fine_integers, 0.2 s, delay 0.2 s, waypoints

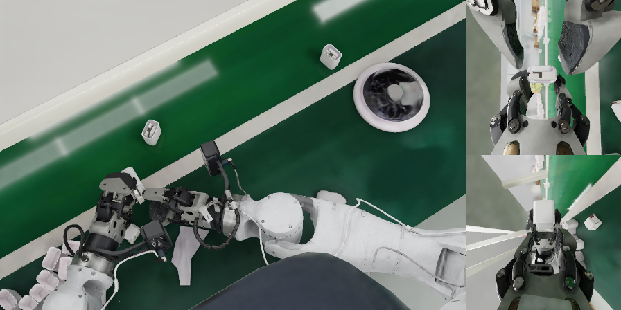R 432 4 155, 69 70 -18, -26 1 -97, 44. L 484 30 142, 68 -71 -19, -27 0 -96, 46. Camera 176 -19 1035, 27 -16 -95, -51 -86 0
43194,436,15538,-15621,8313,-4283,4376,48398,3042,14214,-10046,19313,-17288,4571

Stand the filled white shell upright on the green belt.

42611,1019,14938,-15741,8176,-4228,3470,48424,3047,14284,-10048,19312,-17291,2980
